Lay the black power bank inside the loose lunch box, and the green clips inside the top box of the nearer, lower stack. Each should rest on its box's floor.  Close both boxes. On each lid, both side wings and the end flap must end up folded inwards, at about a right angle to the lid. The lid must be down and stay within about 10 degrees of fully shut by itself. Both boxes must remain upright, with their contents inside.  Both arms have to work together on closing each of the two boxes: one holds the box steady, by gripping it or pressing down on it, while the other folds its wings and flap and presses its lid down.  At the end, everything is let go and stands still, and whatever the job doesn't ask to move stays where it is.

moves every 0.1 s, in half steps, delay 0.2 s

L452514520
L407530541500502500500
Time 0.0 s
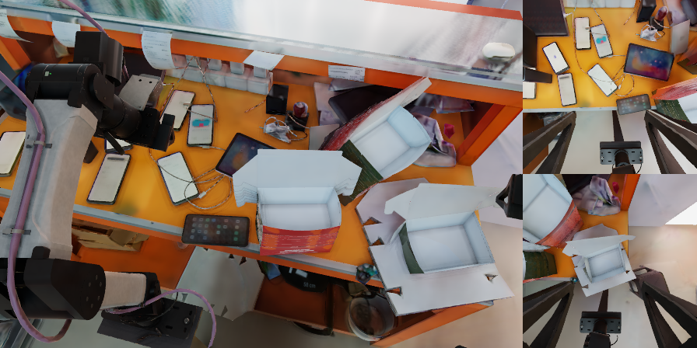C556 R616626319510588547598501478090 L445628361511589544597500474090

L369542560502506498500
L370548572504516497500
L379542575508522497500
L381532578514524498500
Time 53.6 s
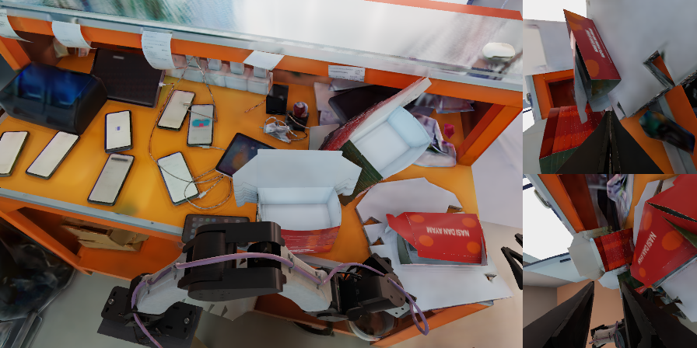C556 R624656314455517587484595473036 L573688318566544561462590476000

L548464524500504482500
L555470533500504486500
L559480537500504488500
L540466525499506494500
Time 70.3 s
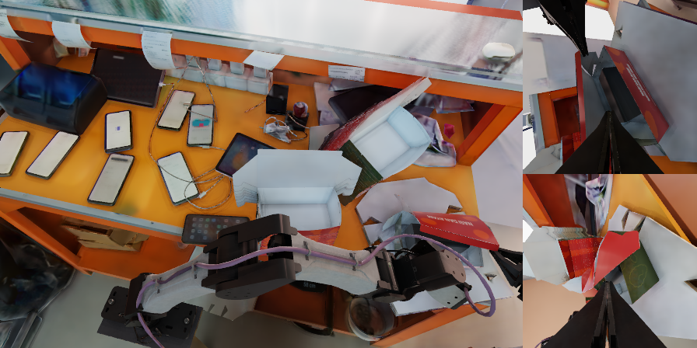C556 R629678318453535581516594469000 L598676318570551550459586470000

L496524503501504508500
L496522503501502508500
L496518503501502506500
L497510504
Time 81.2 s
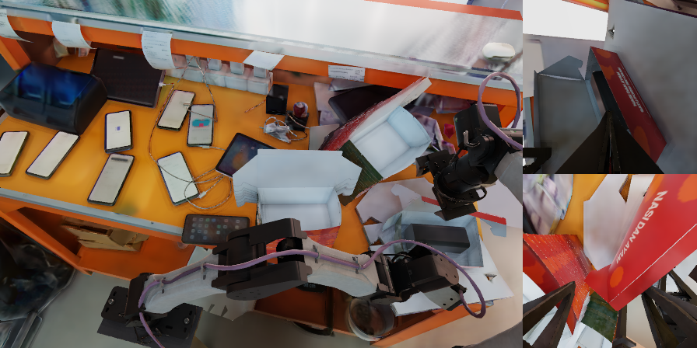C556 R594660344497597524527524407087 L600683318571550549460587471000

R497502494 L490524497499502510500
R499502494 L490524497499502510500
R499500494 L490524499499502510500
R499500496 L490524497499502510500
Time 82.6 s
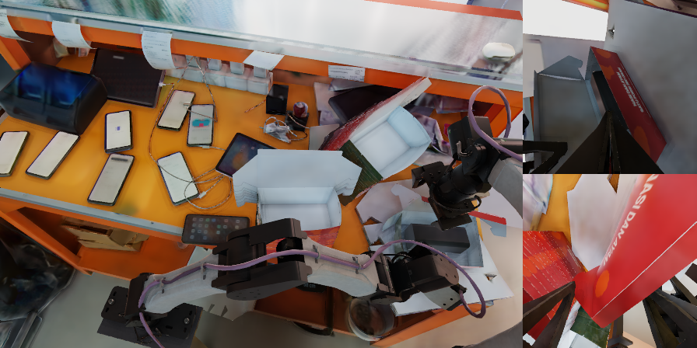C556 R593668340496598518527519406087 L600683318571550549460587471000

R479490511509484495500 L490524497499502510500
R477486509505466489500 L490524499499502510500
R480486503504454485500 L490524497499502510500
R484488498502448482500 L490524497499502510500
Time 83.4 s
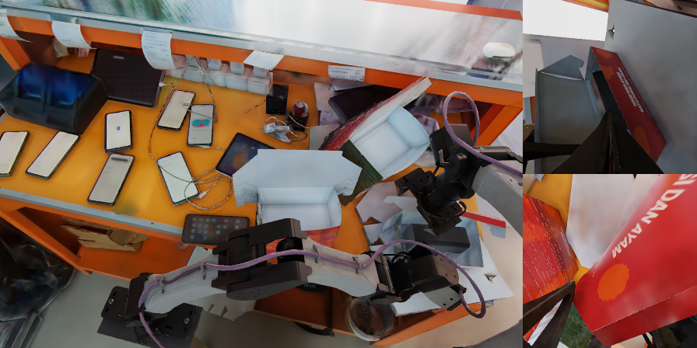C556 R587671339496598517554516417087 L600683318571550549460587471000

R512494470508456483500 L490524499499502510500
R518494471512458482500 L490524497499502510500
R527492476514462484500 L490524497499502510500
R534492481518464483500 L490524497499502510500
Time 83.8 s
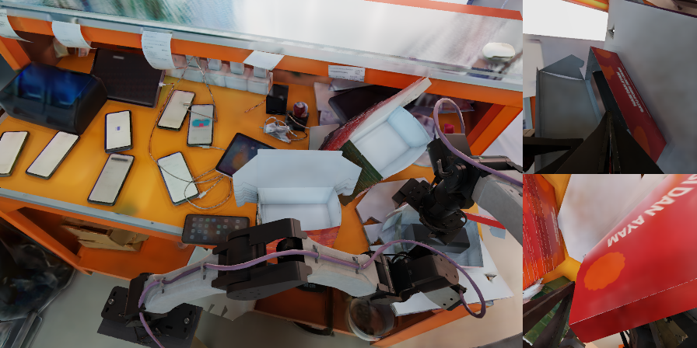C556 R588673332498599515570512430087 L600683318571550549460587471000

R539490493520468481500 L490524499499502510500
R540490499522472481500 L490524497499502510500
R541488507523476479500 L490524497499502510500
R544486510525478478500 L490524497499502510500
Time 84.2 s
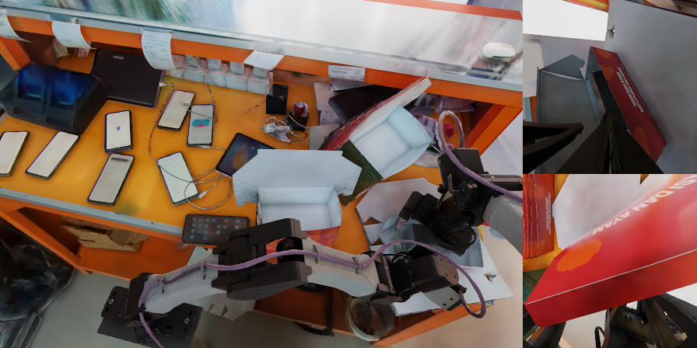C556 R592673327501598520581511442087 L600683318571550549460587471000

R534484514522484483500 L490524497499502510500
R524484517516490486500 L490524497499502510500
R510468515513494490500 L490524499499502510500
R503454510511496492500 L490524497499502510500
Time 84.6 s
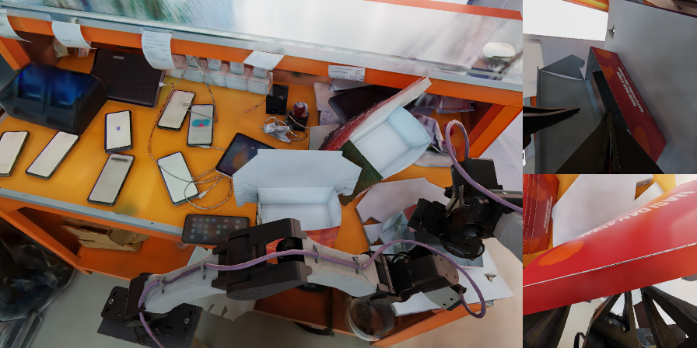C556 R596673326504596527586510449087 L600683318571550550460587471000

R501448508509498493500 L490524497499502510500
R501446508509498495500 L490524497499502510500
R501458510509498495500 L490524497499502510500
R503470506507498495500 L490524497499502510500
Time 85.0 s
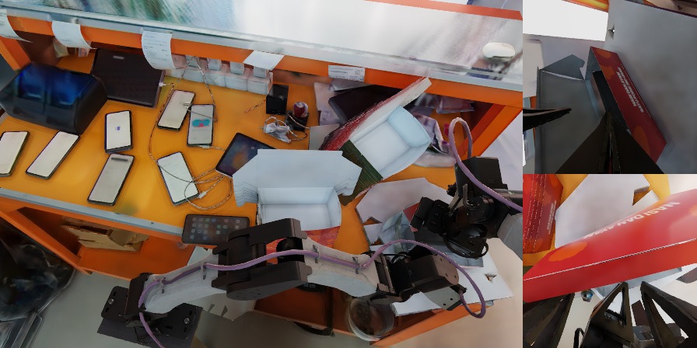C556 R596670326505596528586510450087 L600683318571550550460587471000

R501476508507498495500 L490524499499502510500
R502476512507498495500 L490524497499502510500
R502476514509498495500 L490524497499502510500
R504474514509498495500 L490524497499502510500
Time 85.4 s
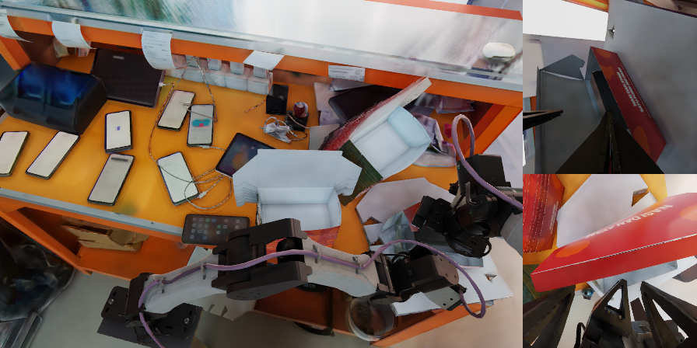C556 R596669325505596527586509450087 L600683318571550550460587471000

R504478514510500497500 L490524499499502510500
R503484510508500497500 L490524497499502510500
R501494506 L490524497499502510500
L490524497499502510500
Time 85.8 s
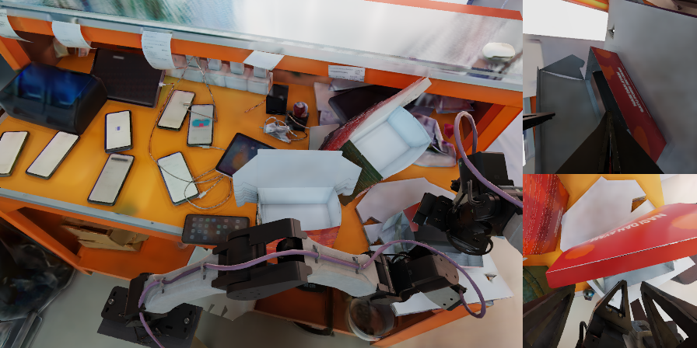C556 R597666327507595530586510450087 L600683318571550550460587471000

L490524499499502510500
L490524497499502510500
L490524497499502510500
L490524497499502510500
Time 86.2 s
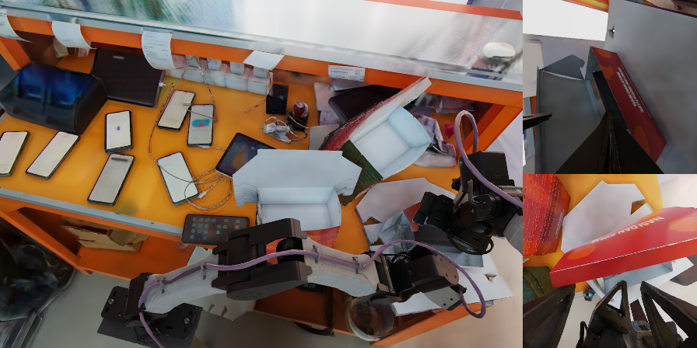C556 R597666327508595531586509450087 L600683318571550550460587471000

L490524497499502510500
L490524497499502510500
L490524499499502510500
L490524497499502510500
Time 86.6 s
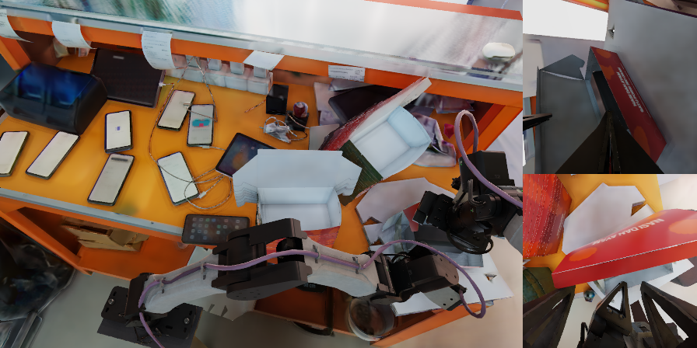C556 R597666327508595532586510450087 L600683318571550550460587471000

R487476476510502515500 L490524497499502510500
R475450451522506527500 L490524497499502510500
R474432427534510546488 L490524499499502510500
R479430414538516558488 L490524497499502510500
R497452420537518568483 L490524497499502510500
R503466431540516575489 L490524497499502510500
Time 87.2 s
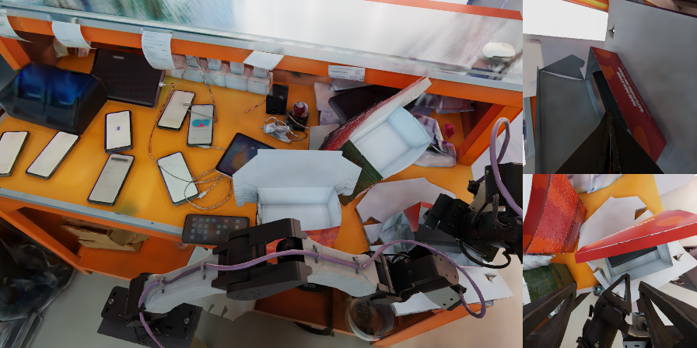C556 R597654320498586551581531450076 L600683318571550550460587471000

R520484453543514579484 L490524497499502510500
R522490471549508580489 L490524497499502510500
R530494498555508577484 L490524497499502510500
R534502516561510577490 L490524497499502510500
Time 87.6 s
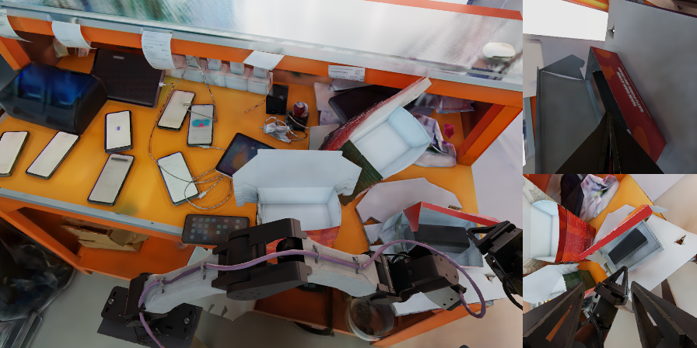C556 R607649309488570571554564446055 L600683318571550550460587471000

R538508539564516572485 L490524499499502510500
R546510554566524568489 L490524497499502510500
R539508565558530559493 L490524497499502510500
R536500572553532553500 L490524497499502510500
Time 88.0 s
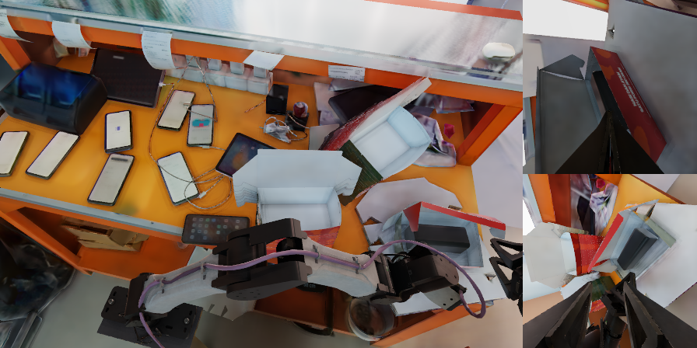C556 R614658311477546586516589457036 L600683318571550550460587471000

R531486565544526541500 L490524499499502510500
R526480557537522533500 L490524497499502510500
R517476540529516524500 L490524497499502510500
R517470524522512511500 L490524497499502510500
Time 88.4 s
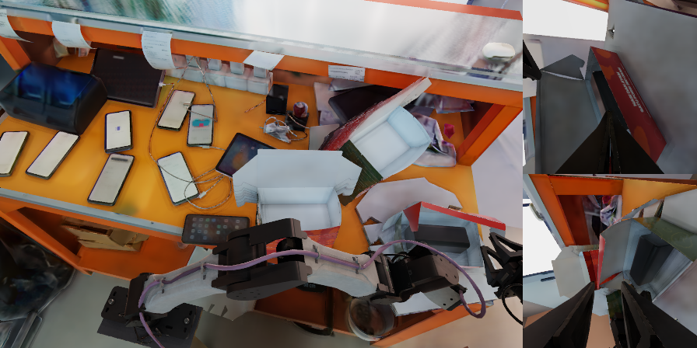C556 R618663319482527595490595471035 L600683318571550550460587471000

R516464512516506500500 L490524497499502510500
R509476505510502499500 L490524497499502510500
R502490502 L490524499499502510500
R500496500 L490524499499502510500
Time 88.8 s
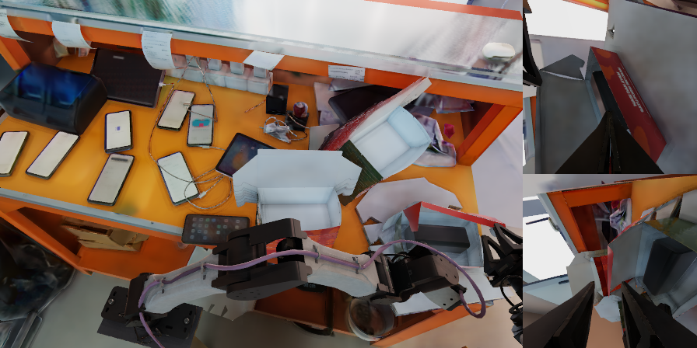C556 R620660322486518597485597480035 L600683318571550550460587471000

L490524497499502510500
R496504499 L490524497499502510500
R496504499 L490524497499502510500
R494506499 L490524497499502510500
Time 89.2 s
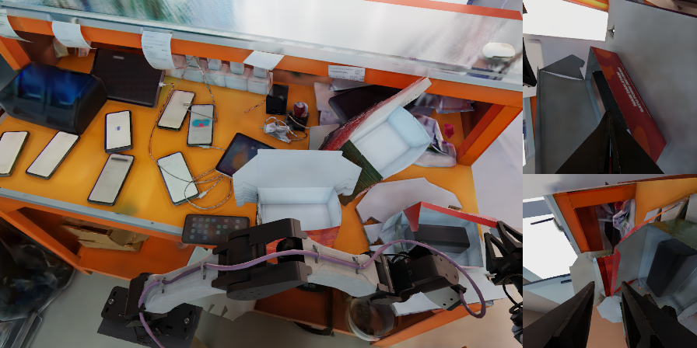C556 R620658323487517598485597481035 L600683318571550550460587471000

R494506499 L490524497499502510500
R494504499 L490524497499502510500
L490524497499502510500
L490524497499502510500
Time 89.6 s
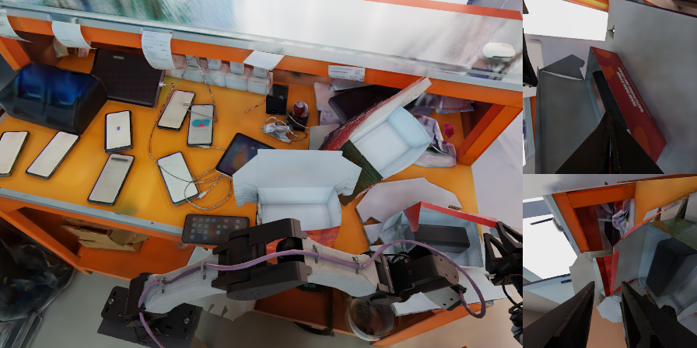C556 R620659322487517598484597481035 L600683318571550550460587471000

L490524497499502510500
L490524499499502510500
R501506508506502499500 L490524497499502510500
R502508516508502499500 L490524497499502510500
R503508522512504496500 L490524497499502510500
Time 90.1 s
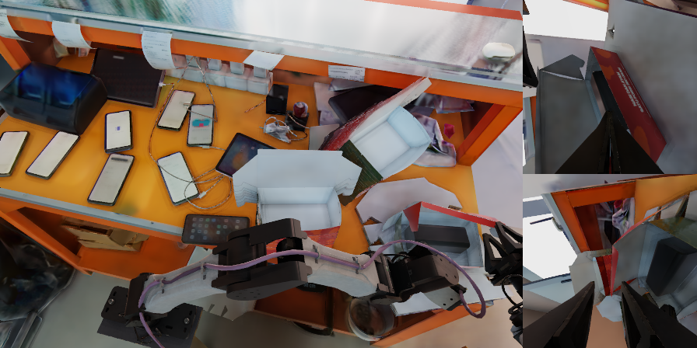C556 R620659322486517598484597481035 L600683318571550550460587471000

R509492523515506492500 L490524497499502510500
R515482520517508488500 L490524497499502510500
R517478520517508488492 L490524497499502510500
R517480522515508488492 L490524497499502510500
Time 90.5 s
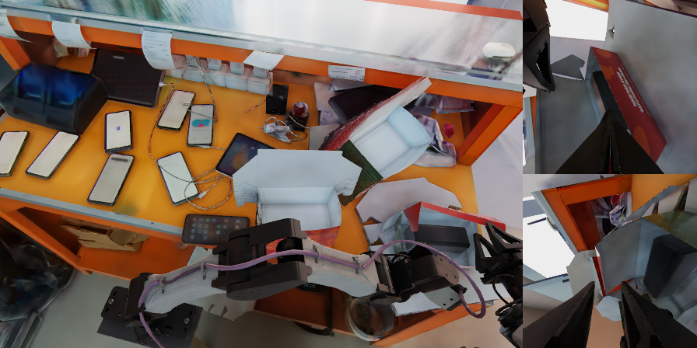C556 R618663325484514598481597483035 L600683318571550550460587471000

R515484520515508490495 L490524499499502510500
R514484514511508490500 L490524497499502510500
R513484508509508493500 L490524497499502510500
R513482506507506493500 L490524497499502510500
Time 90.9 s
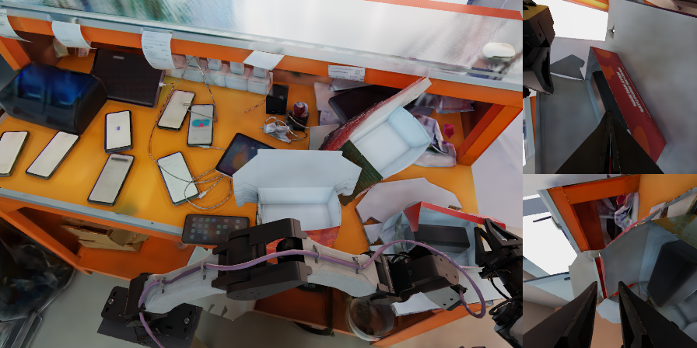C556 R619663327485510598483598488027 L600683318571550550460587471000

R511488505505506495500 L490524497499502510500
R509492505504506497500 L490524499499502510500
R508494503502504498500 L490524497499502510500
R508496503 L490524497499502510500
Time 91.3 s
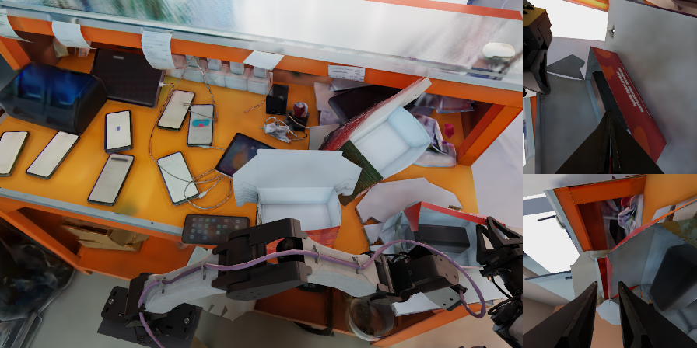C556 R619661328486508599486599490027 L600683318571550550460587471000

R506498501 L490524497499502510500
R506498501 L490524497499502510500
R504498501 L490524499499502510500
R504498501 L490524497499502510500
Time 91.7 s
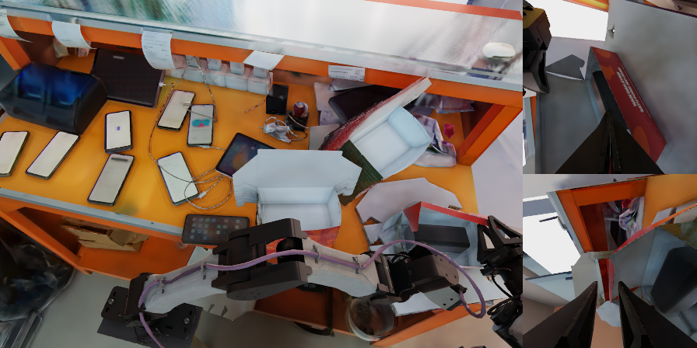C556 R620661328487507599486599491027 L600683318571550550460587471000

L490524497499502510500
L490524497499502510500
L490524497499502510500
L490524497499502510500
L490524497499502510500
L490524497499502510500
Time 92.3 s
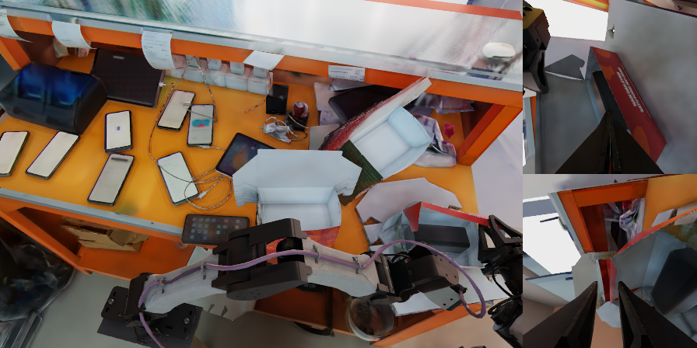C556 R620661328487507599487599491027 L600683318571550550460587471000

L490524499499502510500
R500500502502500500490 L490524499499502510500
R501498506504502497490 L490524497499502510500
R501494508505502495489 L490524497499502510500
R501486510507502495493 L490524497499502510500
R502480518509504493500 L490524497499502510500
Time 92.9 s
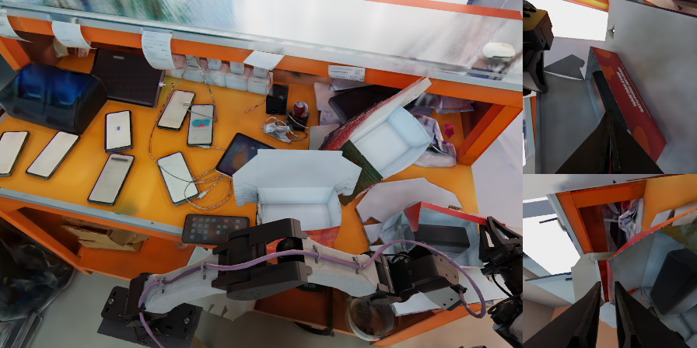C556 R621662329488507599486599491015 L600683318571550550460587471000

R504478528511504490500 L490524497499502510500
R507474537512506486500 L490524497499502510500
R510472543512506484500 L490524497499502510500
R512474543510506485500 L490524497499502510500
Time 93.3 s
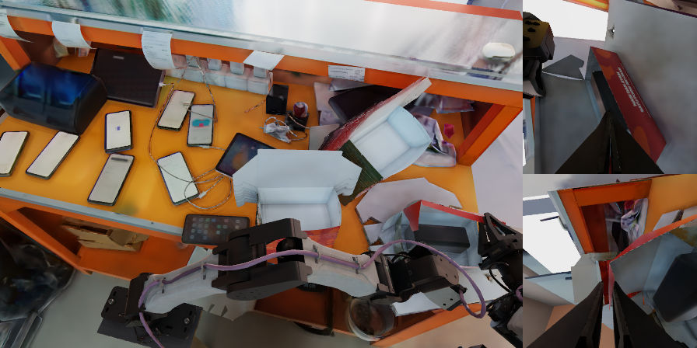C556 R620661332488505599489599493011 L600683318571550550460587471000

R511478537506506485500 L490524497499502510500
R510484531502506488500 L490524499499502510500
R509492519501506492500 L490524497499502510500
R508494517501506492500 L490524497499502510500
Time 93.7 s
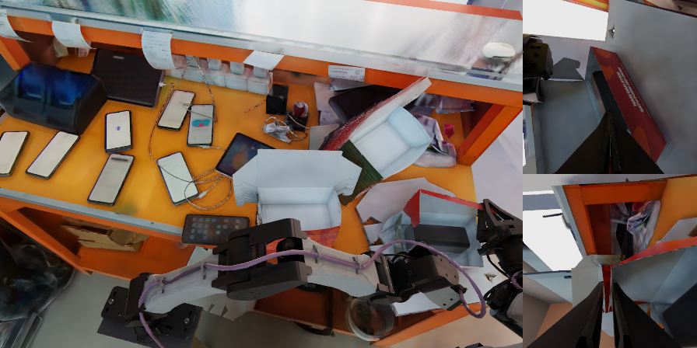C556 R621658339488503599495600496011 L600683318571550550460587471000

R506496515501506492500 L490524497499502510500
R507496519501504492500 L490524499499502510500
R507498519501504492500 L490524497499502510500
R507498519499502492500 L490524497499502510500
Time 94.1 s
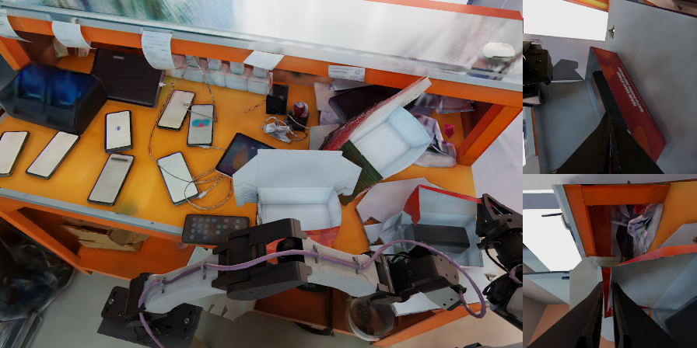C556 R621657341490504599497600496011 L600683318571550550460587471000

R506500515499502494500 L490524497499502510500
R505500509 L490524497499502510500
R503500506 L490524497499502510500
L490524499499502510500
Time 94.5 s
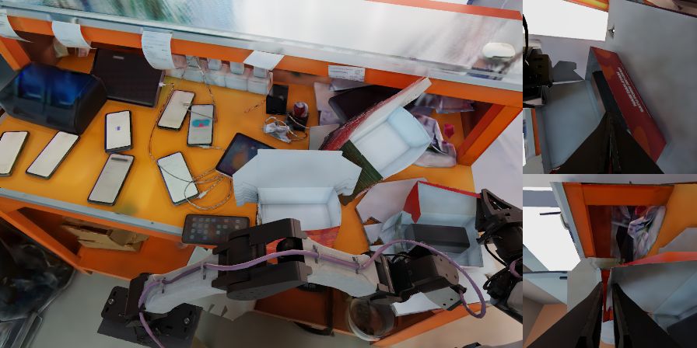C556 R622657344490504599499600496011 L600683318571550550460587471000

L490524497499502510500
L490524497499502510500
L490524497499502510500
L490524499499502510500
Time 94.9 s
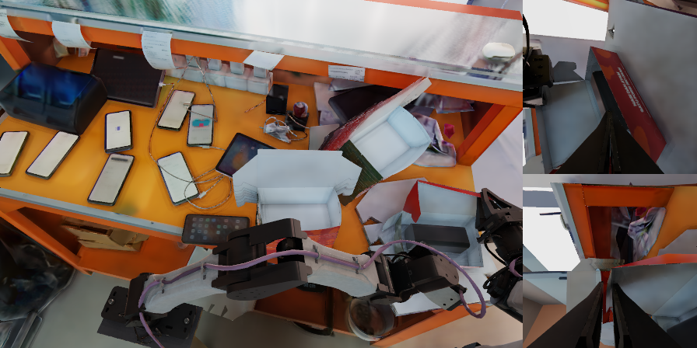C556 R622657344490504599500600496011 L600683318571550550460587471000

L490524497499502510500
L490524497499502510500
L490524497499502510500
R500504500 L490524497499502510500
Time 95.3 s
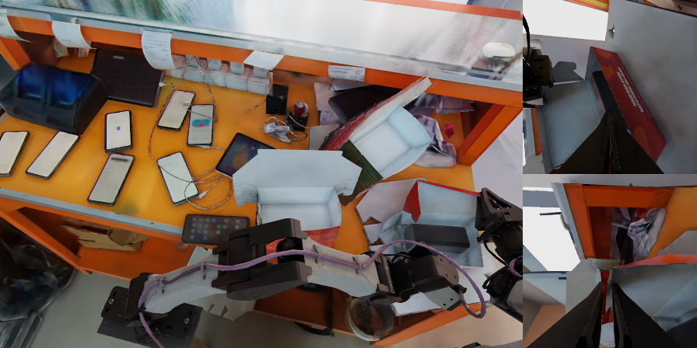C556 R622657344491504599500600496011 L600683318571550550460587471000

R500506500 L490524497499502510500
R500508498 L490524497499502510500
R500506498 L490524497499502510500
L490524497499502510500
L490524499499502510500
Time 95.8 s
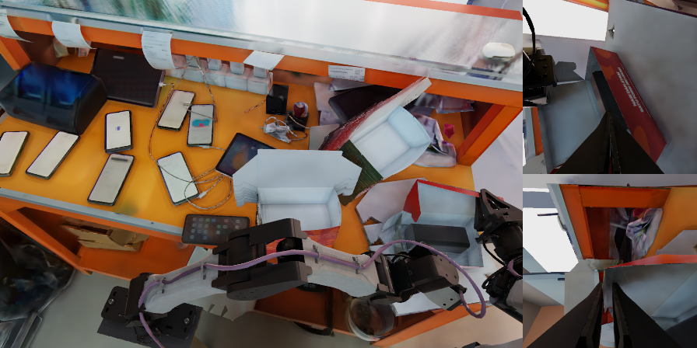C556 R622659344491505599500600495011 L600683318571550550460587471000

R497496496 L490524497499502510500
R497496496 L490524497499502510500
R497498496 L490524497499502510500
L490524497499502510500
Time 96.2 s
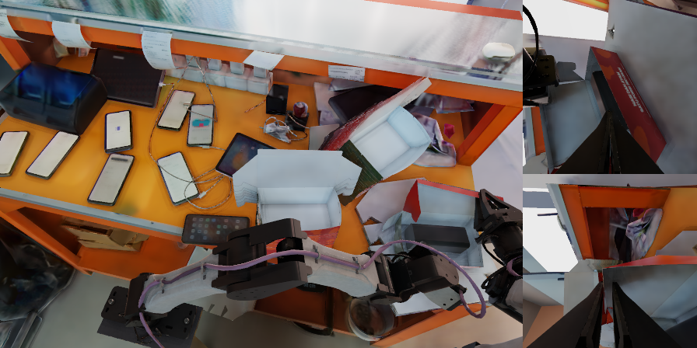C556 R622659344491505599500600495011 L600683318571550550460587471000

R497502496 L490524497499502510500
R497504496 L490524499499502510500
R500506498 L490524497499502510500
R500502498 L490524497499502510500
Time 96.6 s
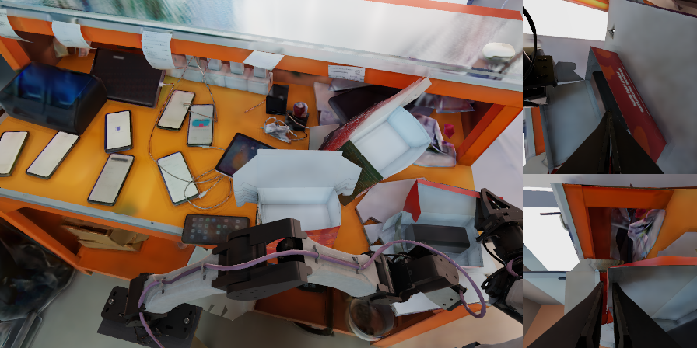C556 R622658344491504599501600496011 L600683318571550550460587471000

L490524497499502510500
L490524497499502510500
R498504500 L490524499499502510500
R498506500 L490524499499502510500
R498506500 L490524497499502510500
L490524497499502510500
R500498498502500500515 L490524497499502510500
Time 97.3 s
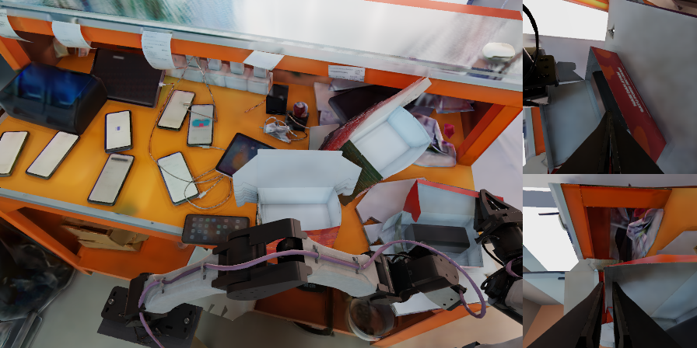C556 R622659344491504599500600496011 L600683318571550550460587471000

R501494496502500500515 L490524499499502510500
R502492467500500500515 L490524499499502510500
R505490443500500500507 L490524497499502510500
R511490418484480486496 L490524497499502510500
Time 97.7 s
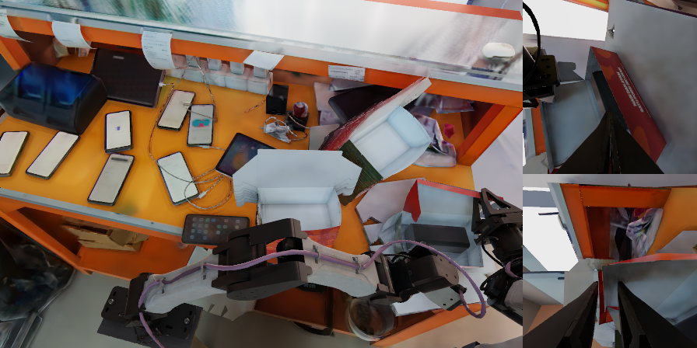C556 R622660343491505599500600495028 L600683318571550550460587471000

R512490412468458470494 L490524497499502510500
R517492429450438460489 L490524499499502510500
R513508444436426460492 L490524499499502510500
R521522457420422460488 L490524497499502510500
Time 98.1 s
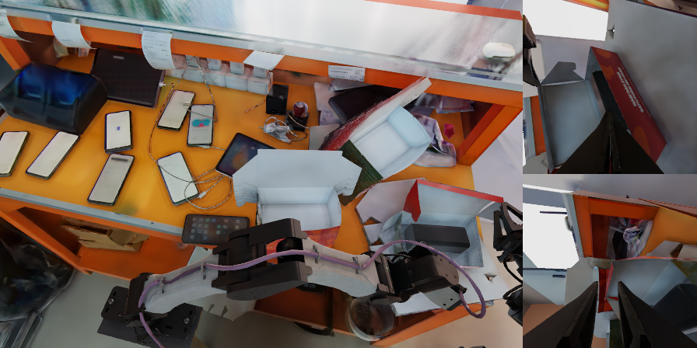C556 R630654332489511599516598490023 L600683318571550550460587471000

R535514461409416452492 L490524497499502510500
R549508473401412440491 L490524497499502510500
R554506485390404434495 L490524497499502510500
R549524487386406430494 L490524499499502510500
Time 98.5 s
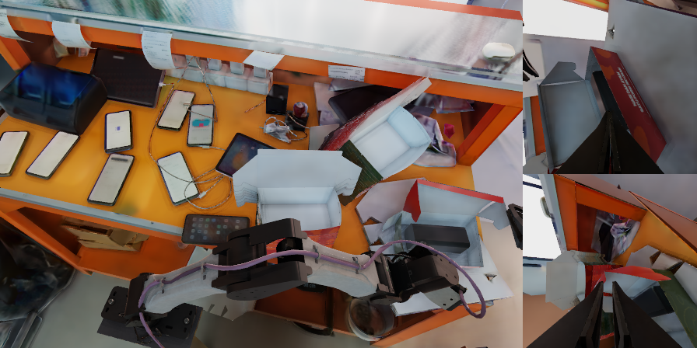C556 R636658335477534591530592474007 L600683318571550550460587471000

R537546487382408431500 L490524497499502510500
R511556476389416442500 L490524497499502510500
R491562463403428456500 L490524497499502510500
R472552441429450479500 L490524499499502510500
